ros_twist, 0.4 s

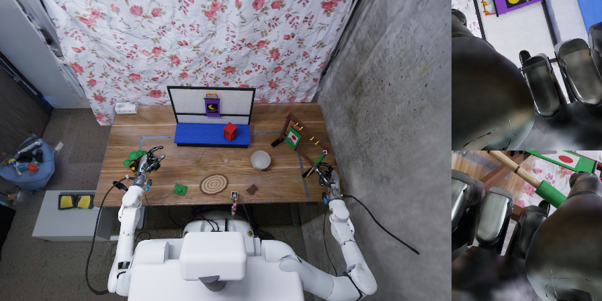R 468 -542 199, 77 64 0, -57 68 45, 36, tips 0 -148 240, 1 -193 241, 9 -149 145, 31 -152 139, 49 -153 126. L 520 284 252, 42 -88 23, 84 28 -47, 71, tips -41 132 229, -41 217 227, -17 158 128, 3 162 122, 21 171 111. Camera -80 -21 1379, 48 -2 -88, -2 -100 1

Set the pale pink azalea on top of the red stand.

right_twist: {linear: {x: -0.053, y: -0.045, z: 0.000}, angular: {x: 0.00, y: 0.00, z: -0.01}}
right_gripper: {position: 0.038}
right_thumb: {thumb_x: 0.000, thumb_y: 0.000, thumb_z: 0.000}
right_index: {index_x: 0.000, index_y: 0.000, index_z: 0.000}
right_middle: {middle_x: 0.000, middle_y: 0.000, middle_z: 0.000}
right_ring: {ring_x: 0.000, ring_y: 0.000, ring_z: 0.000}
right_little: {little_x: 0.000, little_y: 0.000, little_z: 0.000}
left_twist: {linear: {x: 0.000, y: 0.000, z: 0.000}, angular: {x: 0.00, y: 0.00, z: 0.00}}
left_gripper: {position: 0.073}
left_thumb: {thumb_x: 0.000, thumb_y: 0.000, thumb_z: 0.000}
left_index: {index_x: 0.000, index_y: 0.000, index_z: 0.000}
left_middle: {middle_x: 0.000, middle_y: 0.000, middle_z: 0.000}
left_ring: {ring_x: 0.000, ring_y: 0.000, ring_z: 0.000}
left_little: {little_x: 0.000, little_y: 0.000, little_z: 0.000}
